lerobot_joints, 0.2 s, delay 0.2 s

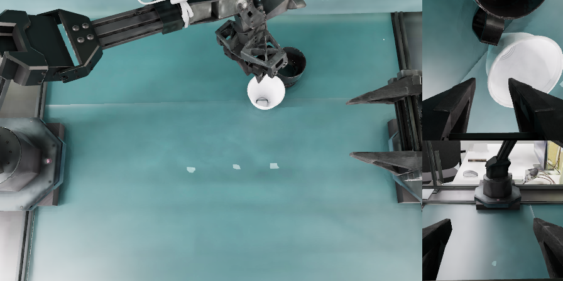R joints 2 -55 67 -1 -13 1, -10 -181 316, -3 100 1, 100 3 2, 69. L joints 25 41 -29 -18 72 -15, 181 -64 93, -22 -23 -95, -67 -67 31, 27. Camera -158 15 811, 26 2 -97, -1 -100 -2
{"right_j1.pos": 2.0, "right_j2.pos": -55.0, "right_j3.pos": 67.5, "right_j4.pos": -1.2, "right_j5.pos": -12.8, "right_j6.pos": 0.7, "right_grip.pos": 100, "left_j1.pos": 25.0, "left_j2.pos": 40.5, "left_j3.pos": -29.1, "left_j4.pos": -18.0, "left_j5.pos": 72.3, "left_j6.pos": -15.0, "left_grip.pos": 40}

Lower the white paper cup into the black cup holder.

{"right_j1.pos": 2.0, "right_j2.pos": -55.0, "right_j3.pos": 67.5, "right_j4.pos": -1.2, "right_j5.pos": -12.8, "right_j6.pos": 0.7, "right_grip.pos": 100, "left_j1.pos": 24.7, "left_j2.pos": 41.7, "left_j3.pos": -28.8, "left_j4.pos": -18.1, "left_j5.pos": 72.5, "left_j6.pos": -14.6, "left_grip.pos": 0}
